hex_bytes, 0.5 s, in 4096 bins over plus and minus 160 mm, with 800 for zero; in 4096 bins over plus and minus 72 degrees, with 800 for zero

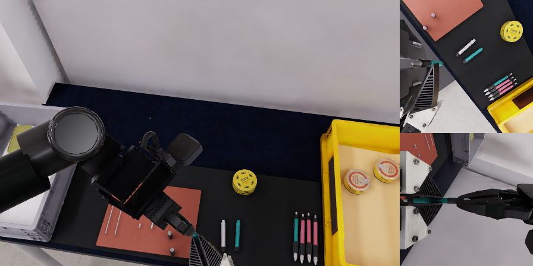R -3 788 235, -33 5 94, 87 -37 33, 10. L -27 736 247, 39 92 -1, 67 -29 -69, 12. Camera 1001, 0 83 55, 100 0 0

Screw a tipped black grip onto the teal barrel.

81280F80B7FF806803FFF8038207E97F9806C4DFFF
